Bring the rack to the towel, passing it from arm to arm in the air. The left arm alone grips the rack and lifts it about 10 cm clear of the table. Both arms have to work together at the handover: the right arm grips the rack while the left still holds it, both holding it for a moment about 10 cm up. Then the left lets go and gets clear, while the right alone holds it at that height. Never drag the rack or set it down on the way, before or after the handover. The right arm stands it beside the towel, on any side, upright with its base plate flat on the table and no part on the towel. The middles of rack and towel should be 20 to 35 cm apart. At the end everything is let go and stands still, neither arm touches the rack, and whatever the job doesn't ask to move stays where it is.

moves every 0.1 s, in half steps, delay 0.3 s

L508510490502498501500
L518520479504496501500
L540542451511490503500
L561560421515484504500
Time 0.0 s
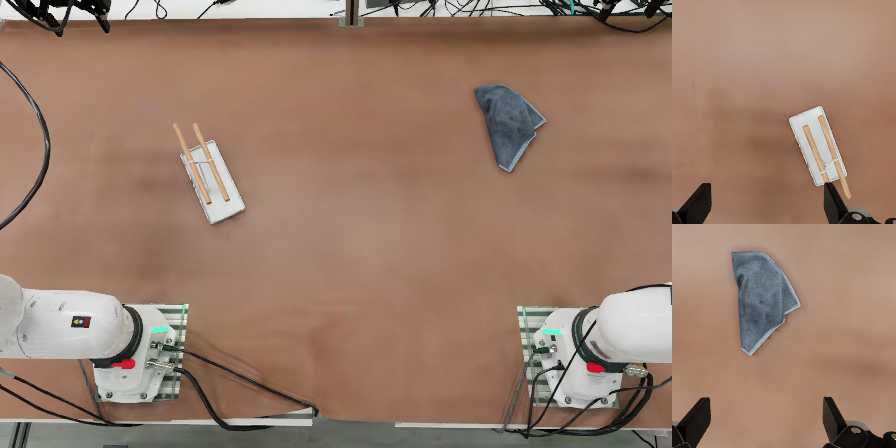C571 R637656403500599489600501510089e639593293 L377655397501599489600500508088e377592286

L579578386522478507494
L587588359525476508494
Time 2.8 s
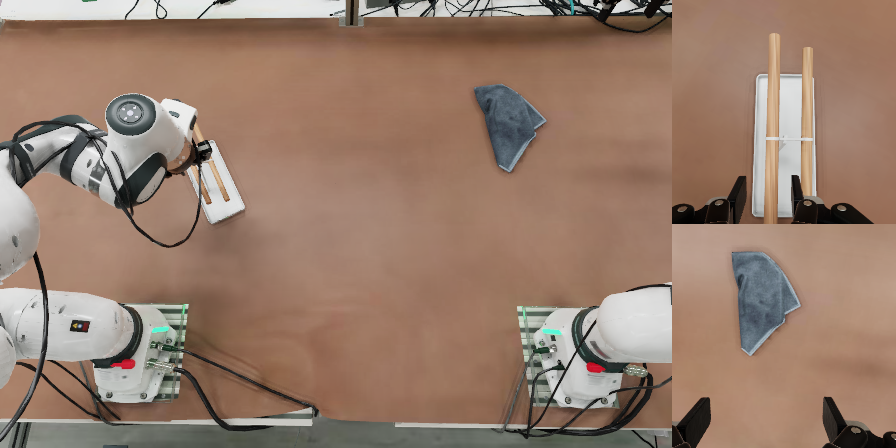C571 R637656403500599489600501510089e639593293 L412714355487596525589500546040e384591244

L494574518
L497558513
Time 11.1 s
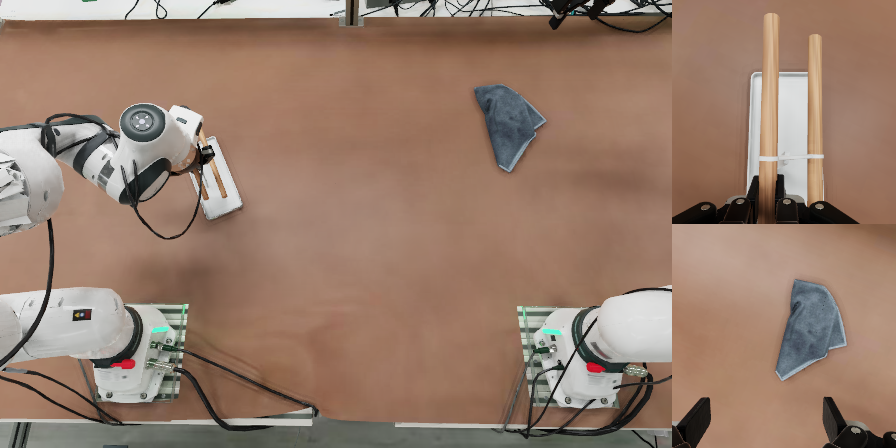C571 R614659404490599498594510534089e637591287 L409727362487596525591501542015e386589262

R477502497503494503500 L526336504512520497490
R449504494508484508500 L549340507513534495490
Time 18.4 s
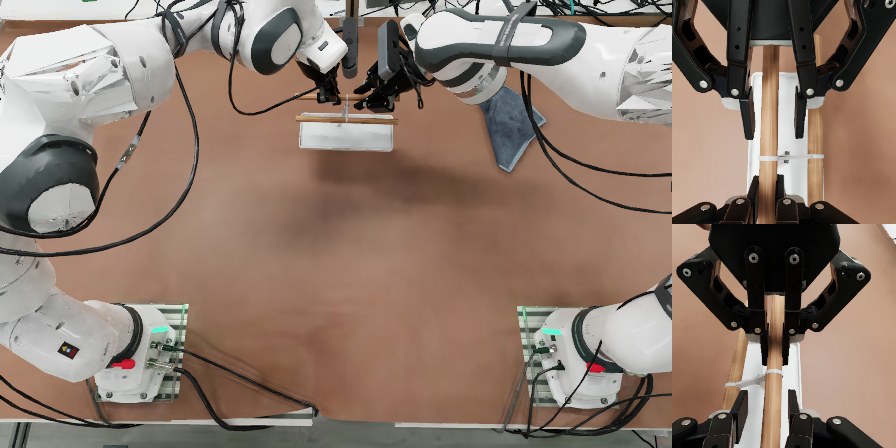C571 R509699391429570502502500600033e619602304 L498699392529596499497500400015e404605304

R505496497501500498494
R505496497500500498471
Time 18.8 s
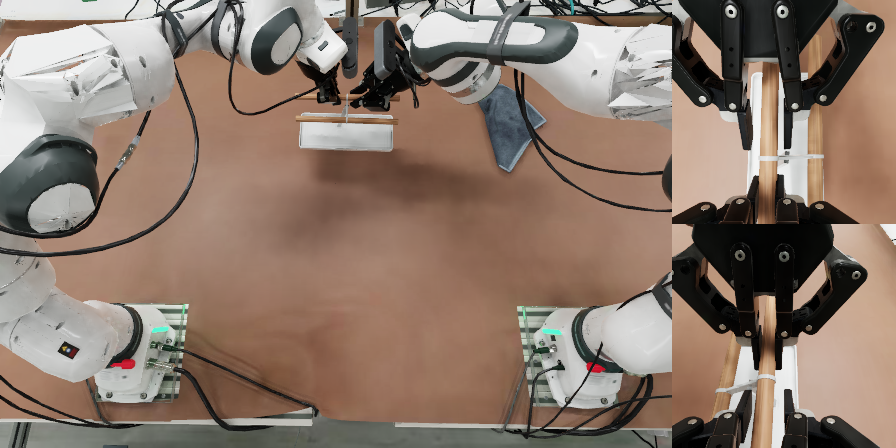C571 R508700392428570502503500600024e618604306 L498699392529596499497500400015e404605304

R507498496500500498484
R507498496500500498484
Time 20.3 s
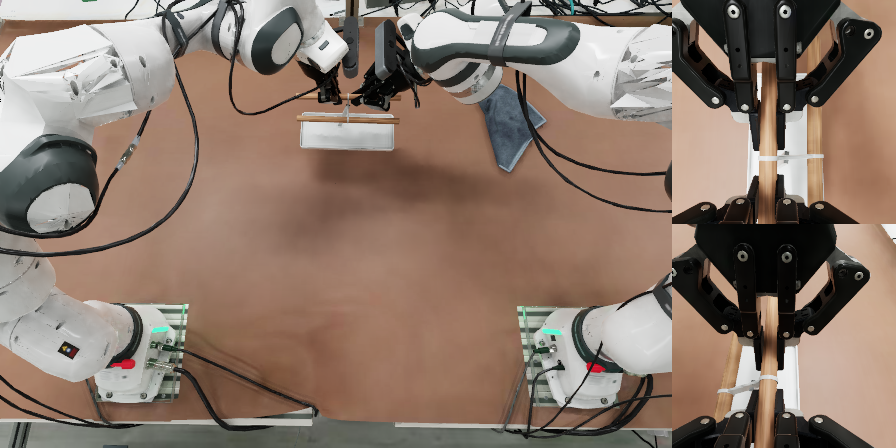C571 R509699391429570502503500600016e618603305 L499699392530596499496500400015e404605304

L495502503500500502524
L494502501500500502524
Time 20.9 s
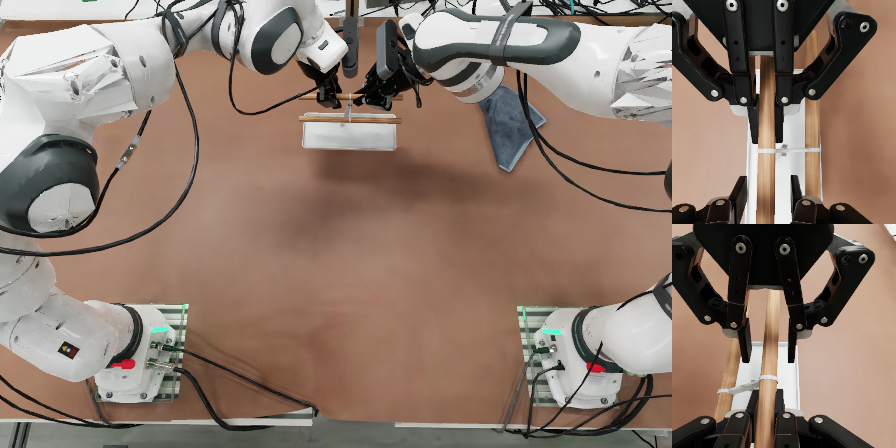C571 R510700392429571502503500600016e619603305 L499699392529596499497500400039e404605304

R491494496 L457396500
R494496499 L423368498502500501519
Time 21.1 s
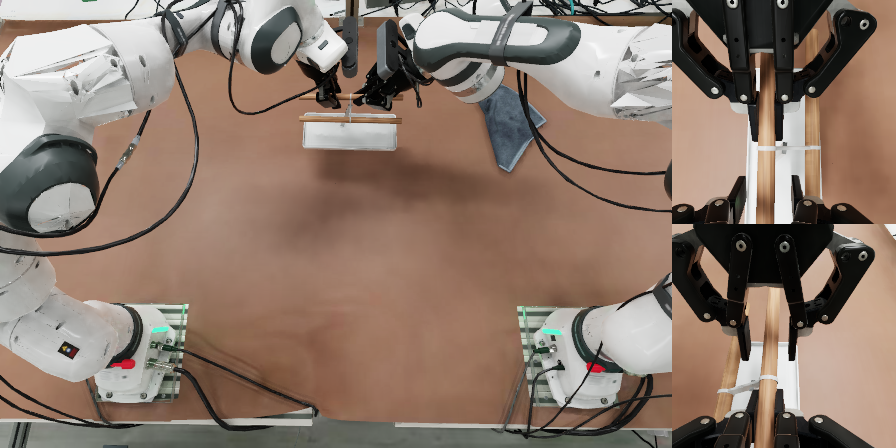C571 R510700392429571502502500600016e619603305 L498698392529596499497500400040e404605304

R496496501 L396352494502500500519
L376358491502500500533
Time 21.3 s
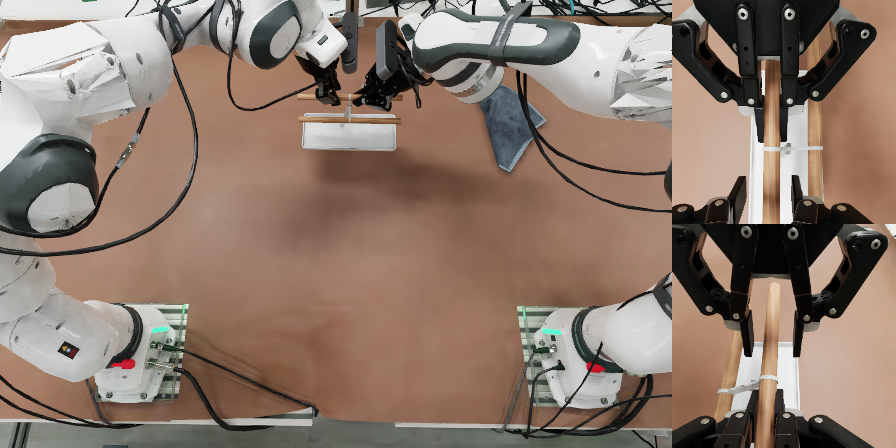C571 R510700391429571501502500600016e618603305 L497694393529596499497499400040e403604303

L369370487501500498519
L389404484500500498529
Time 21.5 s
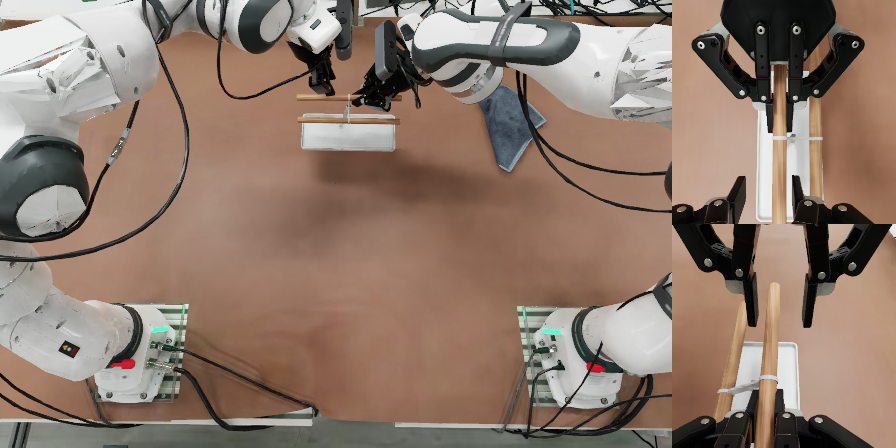C571 R509699391429571501502500600016e618603305 L492683394528596499497500400054e400602300

L413434480500502498517
L449470477500502498515
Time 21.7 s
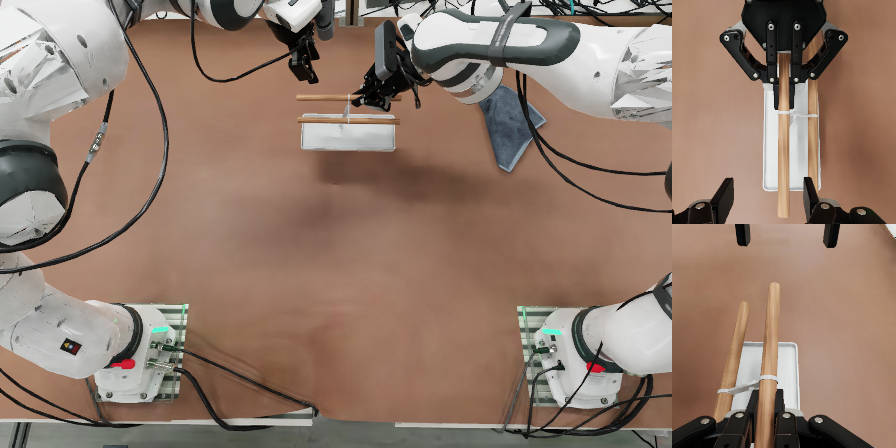C571 R509699391429571501502500600016e618603305 L482672395528596500497500400072e396598296

L476492477
L490504478
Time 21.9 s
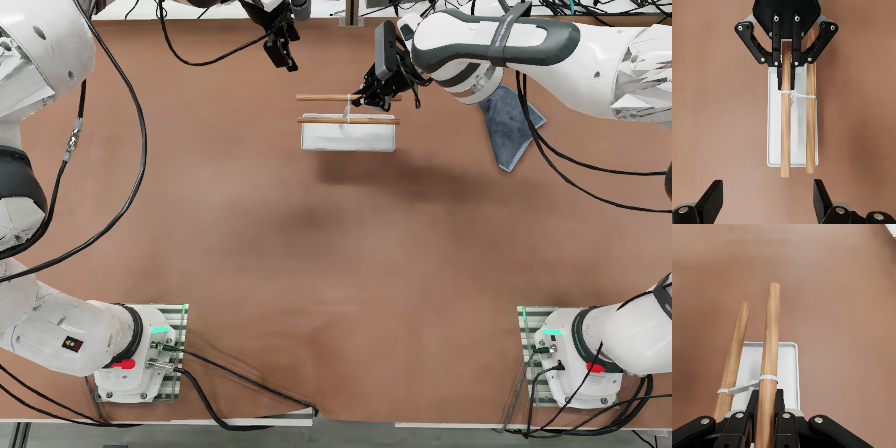C571 R509699391429571501502500600016e618603305 L474665395528596500498501400087e393596293

L495506479
L495504481
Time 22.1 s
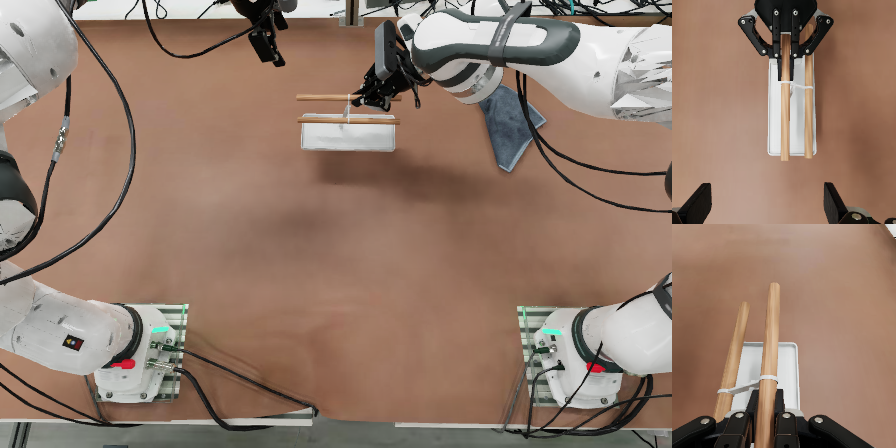C571 R509699391429571501502500600016e618603305 L472663395528596500497501400088e392596292

L494500483
L493498489
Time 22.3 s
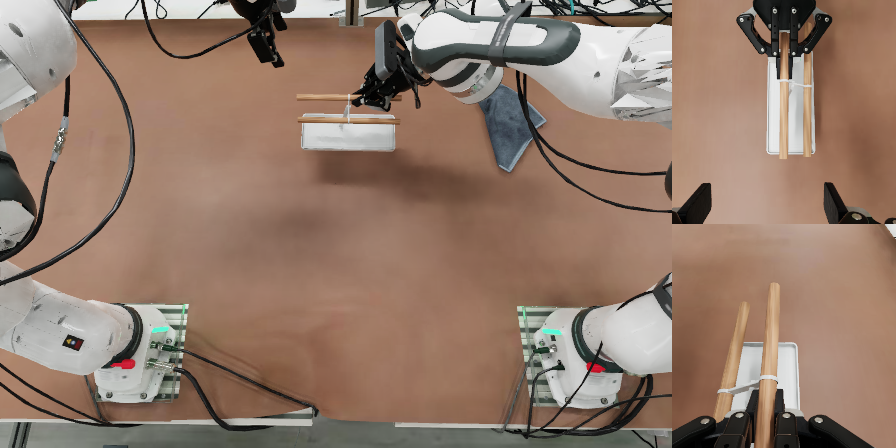C571 R509699391429571501502500600016e619603305 L472664395528596499497500400088e392595292

L495496495
hold
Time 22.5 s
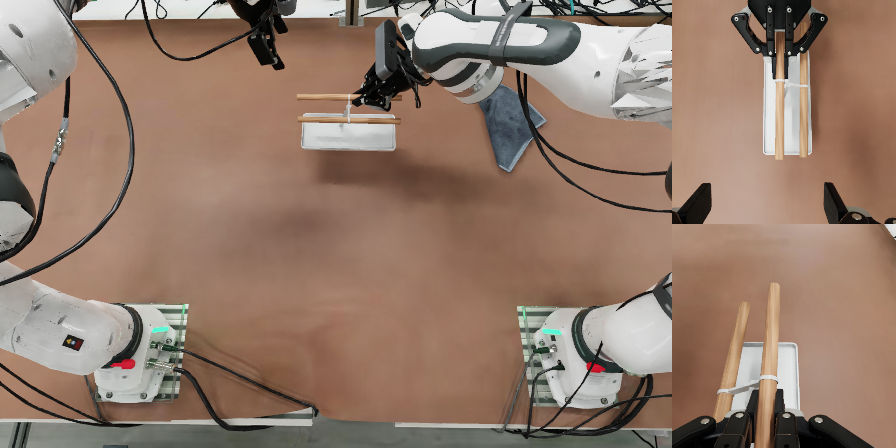C571 R510699391429571501502500600016e619603305 L472664393528596498496499400088e392595291

hold
L503502503
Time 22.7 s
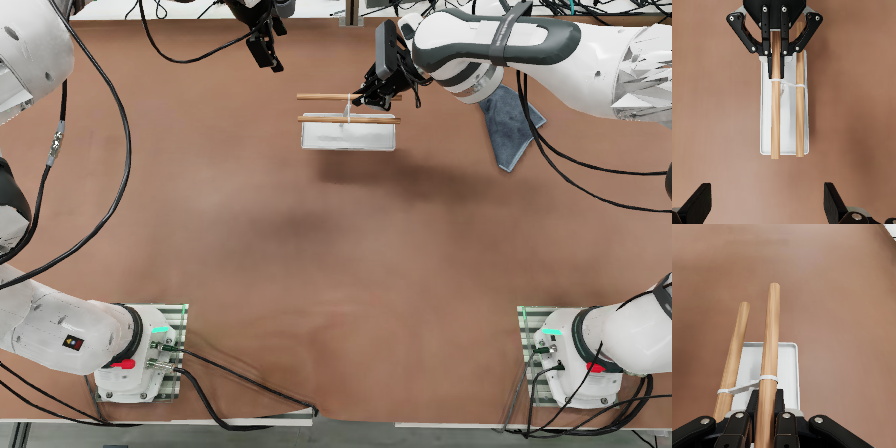C571 R509699391429570502502500600016e619603305 L471664392528596499496500400088e391595290

L505502503
L505502503
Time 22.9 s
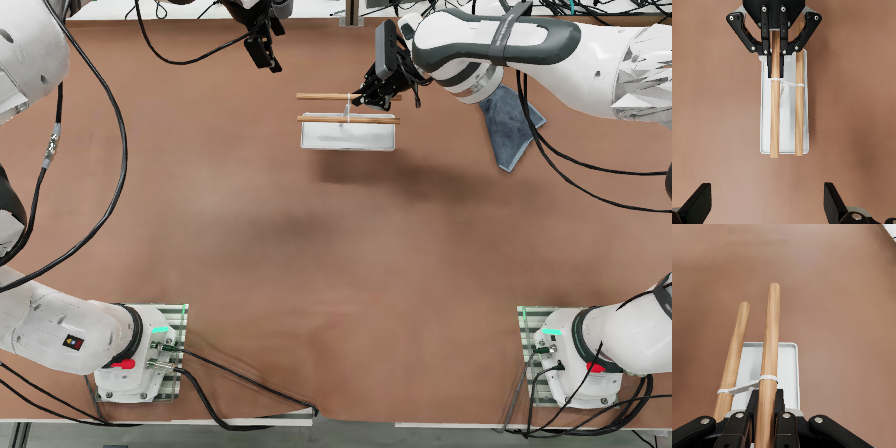C571 R509699391429570502503500600016e619603305 L471663392529596500497500400088e391594289

L505502503
L503502503
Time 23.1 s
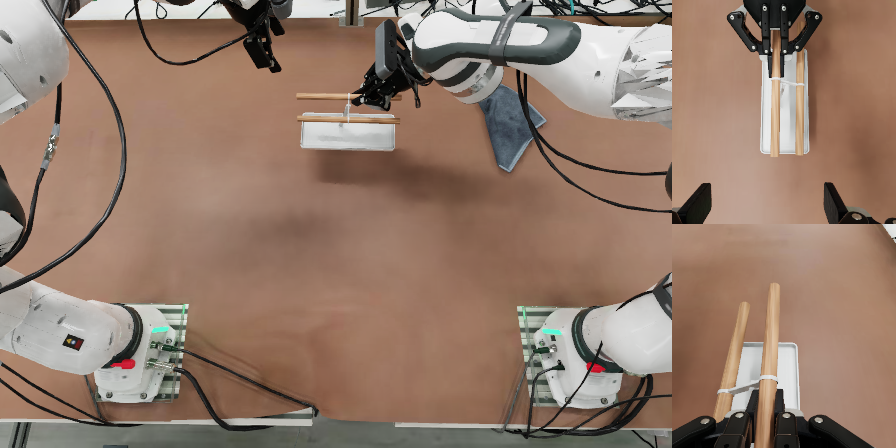C571 R509699391429570502503500600016e619603305 L471664392529596500497501400088e391594289

L503502505
L503502505
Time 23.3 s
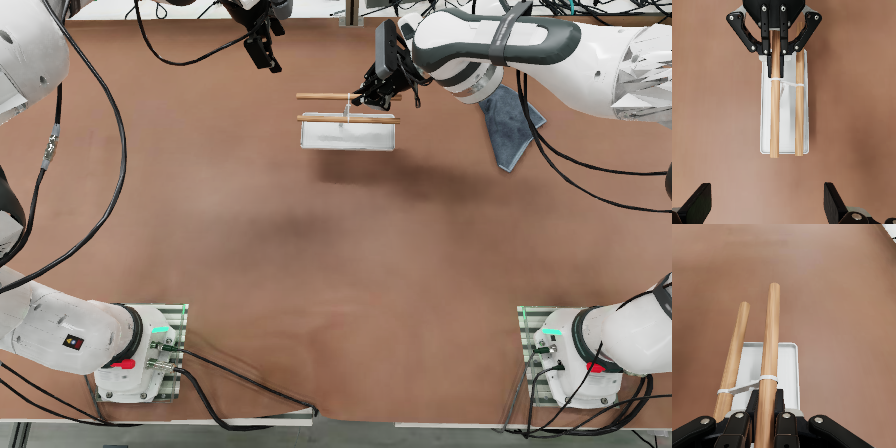C571 R509699391429570502503500600016e619603305 L471664392529596500497501400088e391594289

L503502505
R514502505 L503502503
R529502507 L503502503
R564502517 L503502503
R596502524 L503502503
R632502526 L503502505
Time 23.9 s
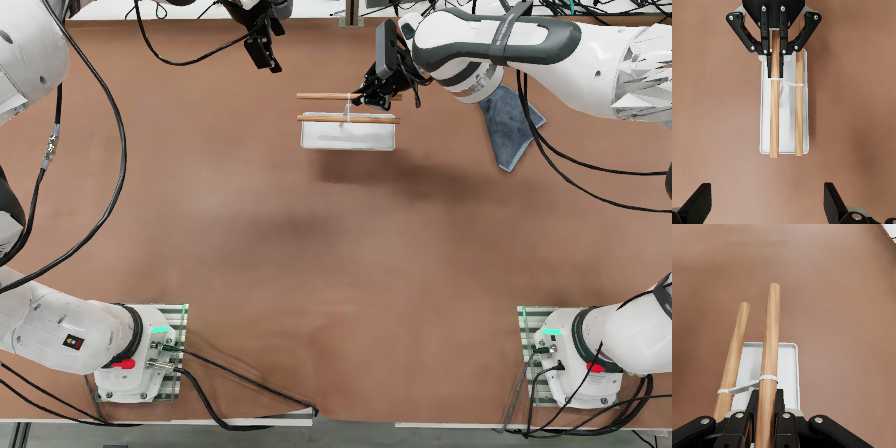C571 R510699392429570502503500600016e619603305 L471664392529596500497501400088e391594289

R656502524 L503500503
R668502521501496496490 L503498503
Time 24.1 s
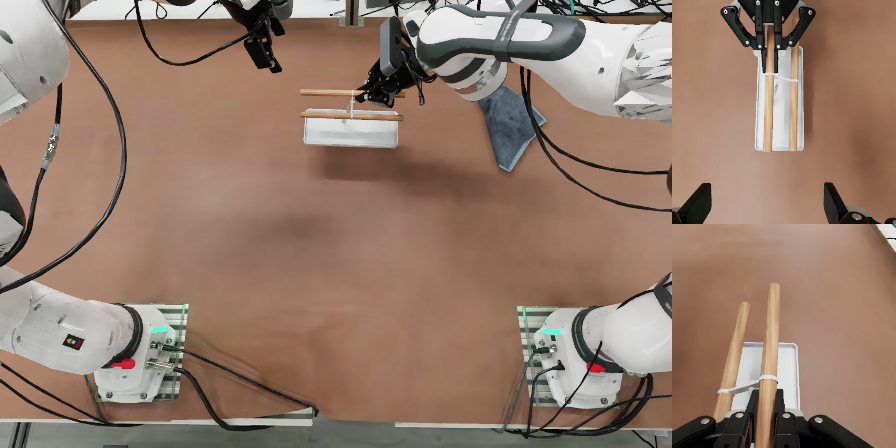C571 R514699395428570503504500600016e621603305 L471664392529596500497501400088e391594289

R669502517 L501498504
R655520512 L501496504
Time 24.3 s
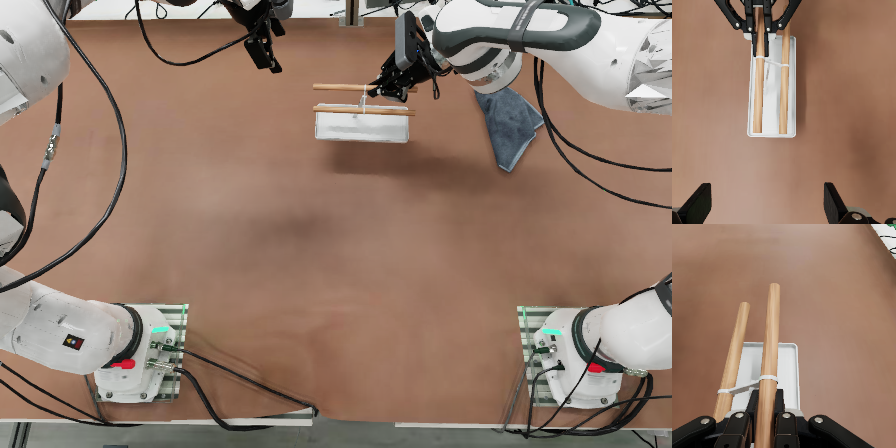C571 R525699400428569503504500600016e624602305 L471664392529596499497500400088e391594289

R644540508 L501496504
R609574500 L500498502
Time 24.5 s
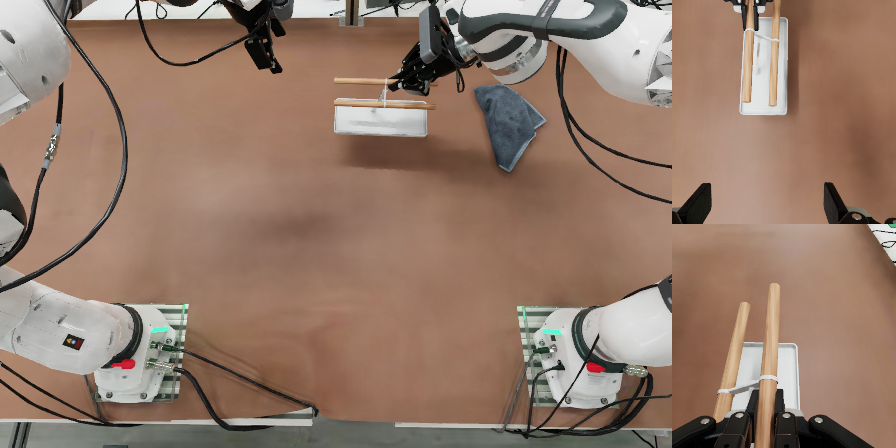C571 R537699403428570504504499600016e628600305 L471664392529596499497500400088e391594289

R581600495 L500498502
R542614488
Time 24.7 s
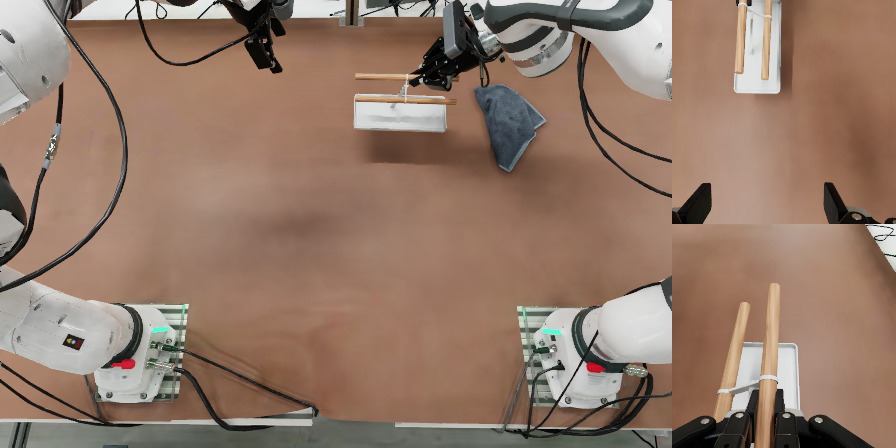C571 R549701406429570504504498600016e631600304 L471664392529596500497501400088e391594289

R516620488
R502608493
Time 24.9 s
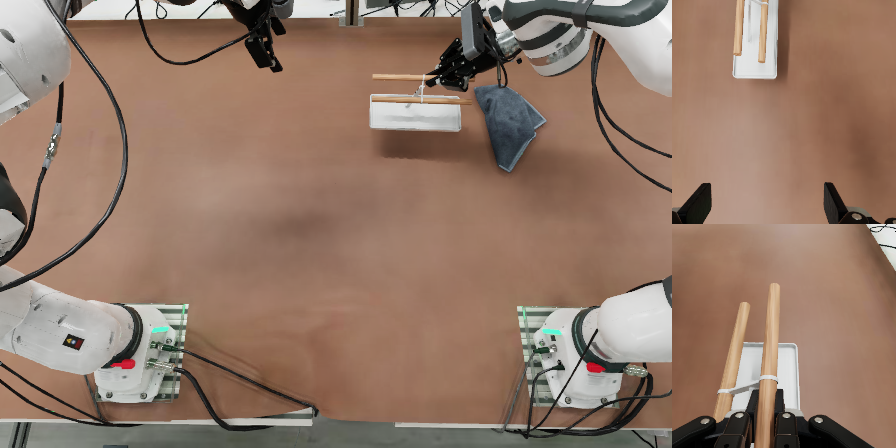C571 R557706407429570505504497600016e633600305 L471664393529596500497501400088e391594289

R497594495
R493568498
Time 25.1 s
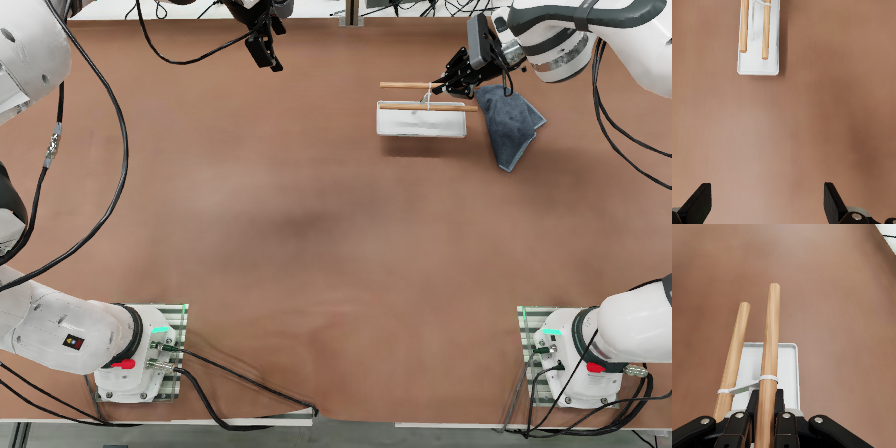C571 R560713406429570503503498600016e633602308 L471664393529596500497501400088e391594290

R491550498
R490530500
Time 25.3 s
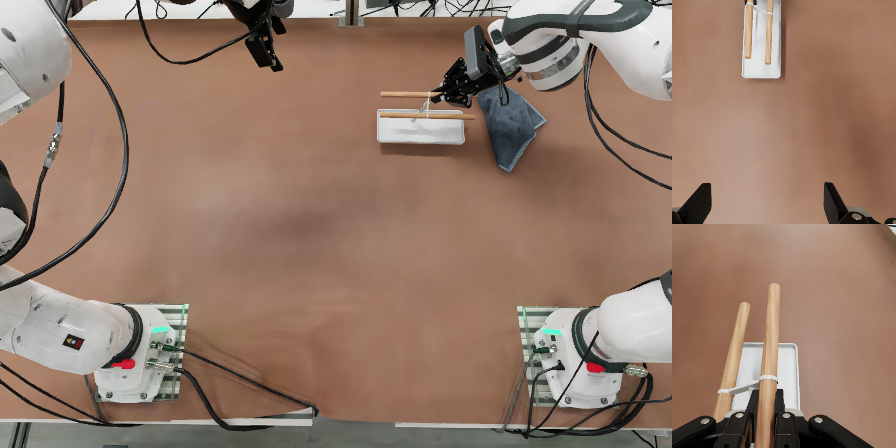C571 R560721406429571503503499600016e634605311 L471664393529596500497501400088e391594290

R490520502
R490514502
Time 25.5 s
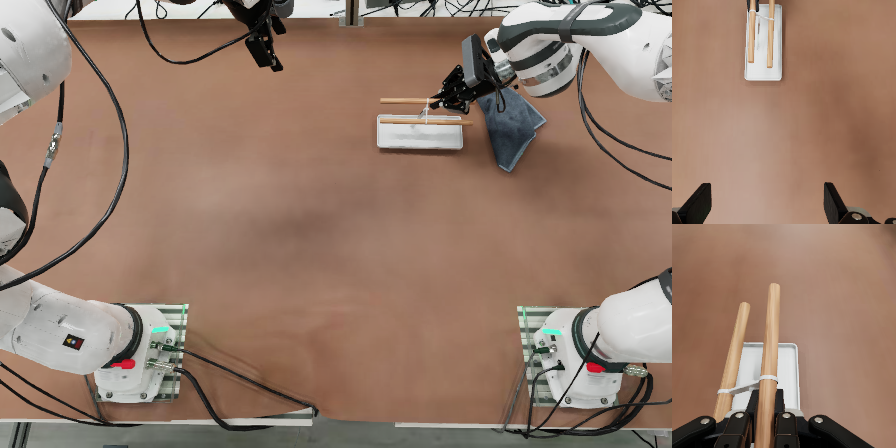C571 R560724405429571503503499600016e634606313 L471664393529596500497501400088e391594290

R492514502
R492514502
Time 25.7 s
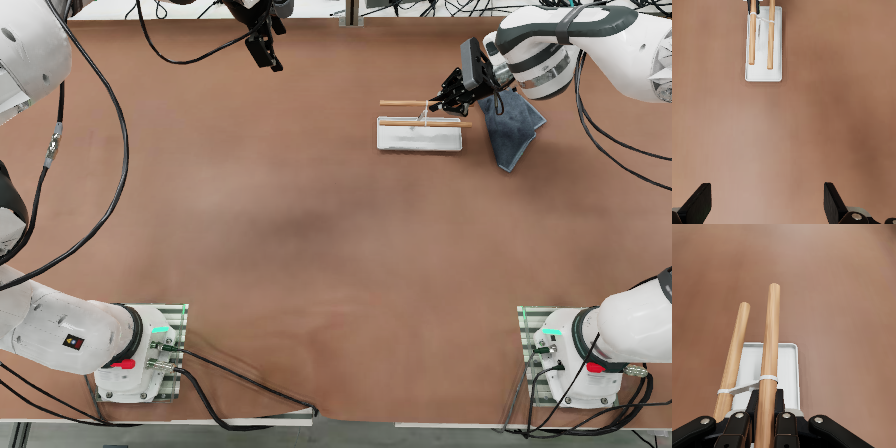C571 R560726405429571503503499600016e634607314 L471664393529596500497500400088e391594290

R492514502
R492514502
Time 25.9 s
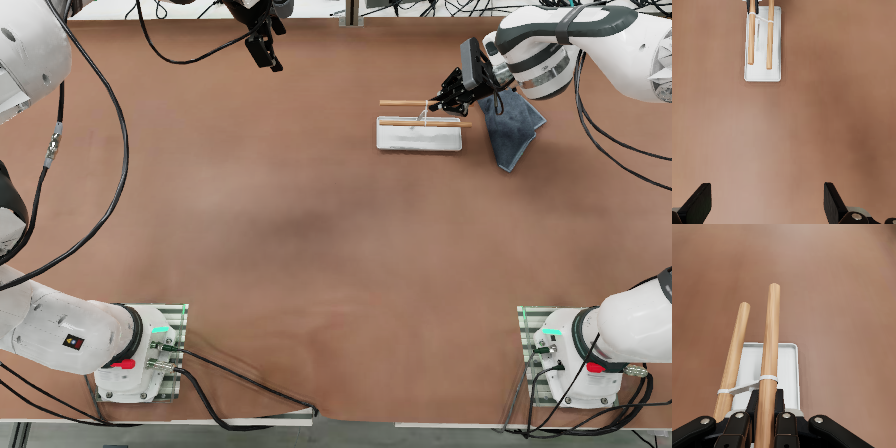C571 R560726405429571503503499600016e633607314 L471664393529596499497500400088e391594290

R494512501
R499508502
hold
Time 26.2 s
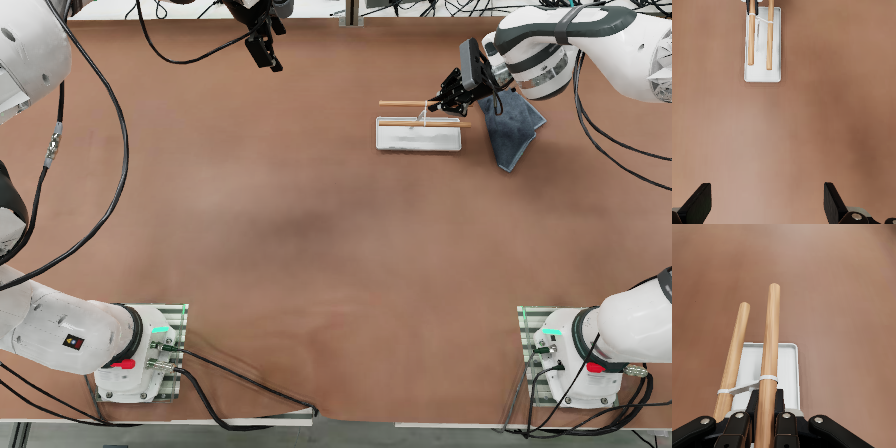C571 R559726405429571502502499600016e633607315 L471664393529596499497500400088e391594290

R504500501
R506500499
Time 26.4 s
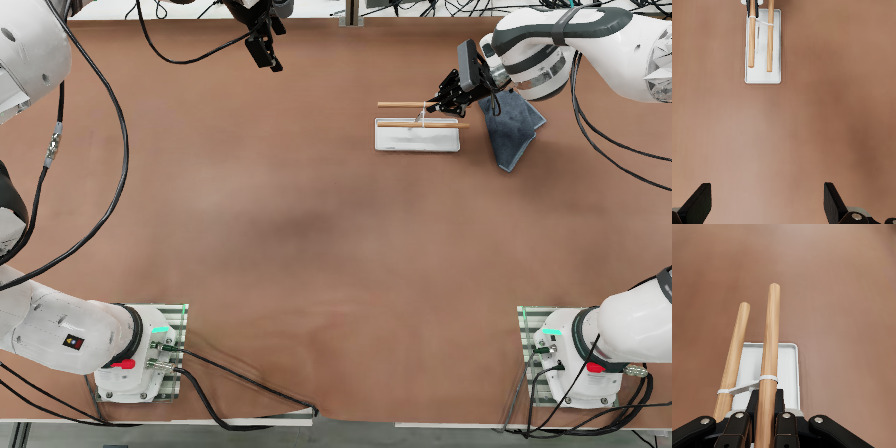C571 R559727405429570502502499600016e633608315 L471664393529596499497500400088e391594290

R504500499
R503500497
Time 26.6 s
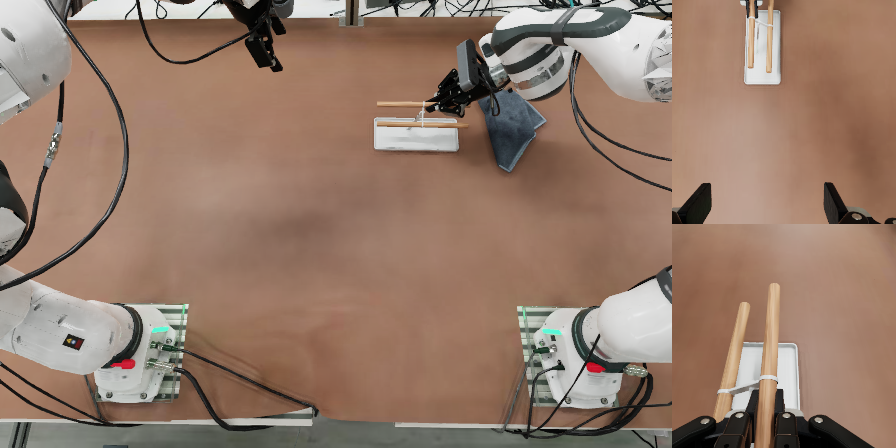C571 R559727406429570502502499600016e633608315 L471664393529596499497500400088e391594290

R503500497
R503500497
R503500497
R503500497
R503500495
R503500495500500500524
R503500495500500500524
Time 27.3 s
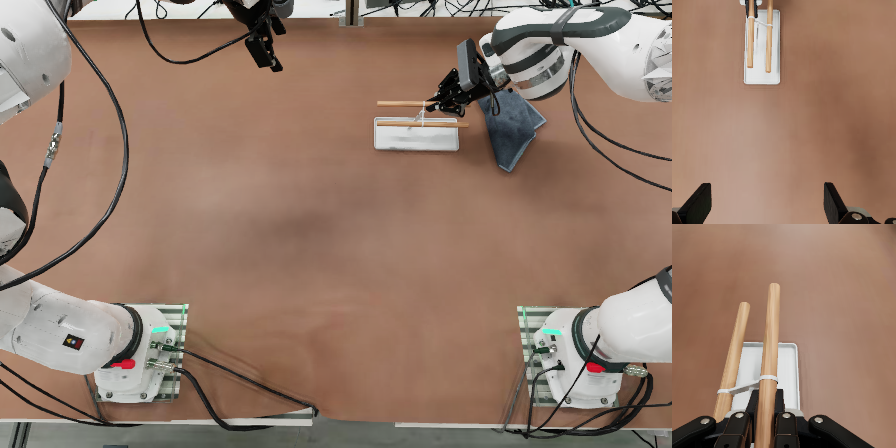C571 R559727406429570502502499600016e633608315 L471664393529596499497500400088e391594290

R503500495500500500524
R503500495500500500515
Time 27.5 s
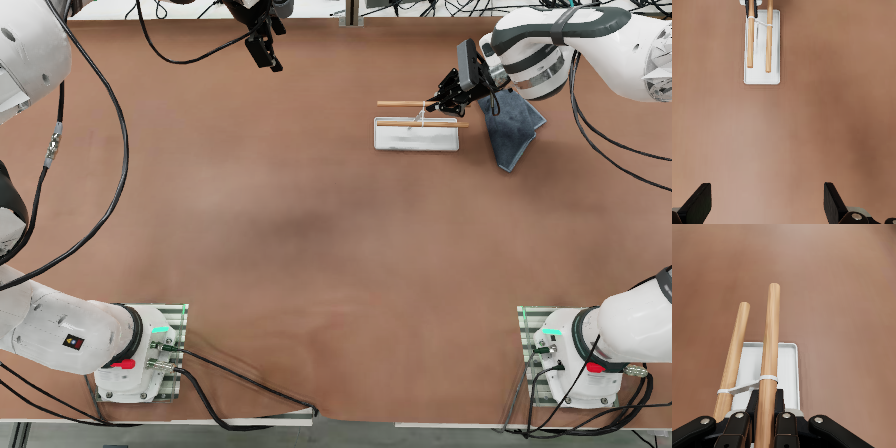C571 R559727406429570502502499600016e633608315 L471664393529596499497500400088e391594290

R513486493
R525472492
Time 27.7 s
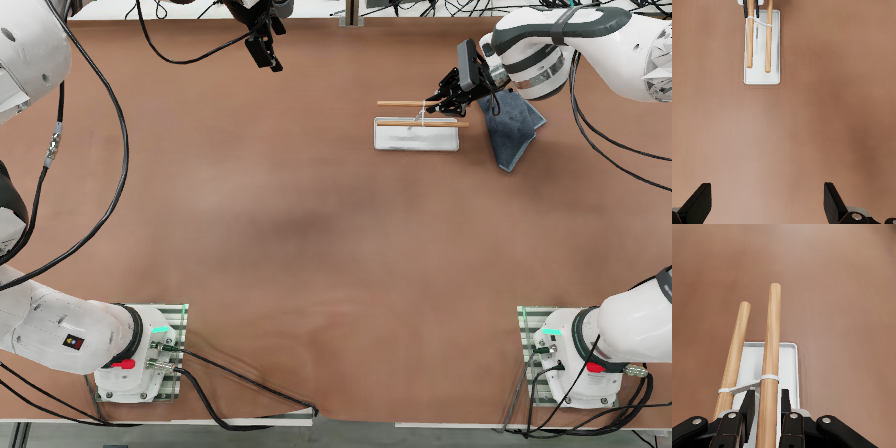C571 R559728406429571503502499600036e633608315 L471664393529596499497500400088e391594290

R553436491498500500512
R580402489498500500512
